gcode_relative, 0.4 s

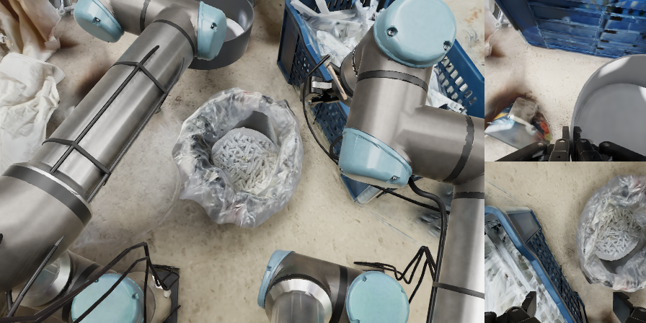R 340 -172 339, 24 3 -97, 5 100 4, 88. L 587 194 236, 18 13 -97, 31 -95 -7, 6. Camera 14 -4 978, 32 0 -95, -1 -100 -1

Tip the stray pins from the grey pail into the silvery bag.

T1 G91 G1 X-2.9 Y10.9 Z-12.4 A0.5 B1.5 C-0.4 S87.6
T2 G91 G1 X9.7 Y3.0 Z-15.0 A-0.8 B-3.6 C-3.2 S0.1
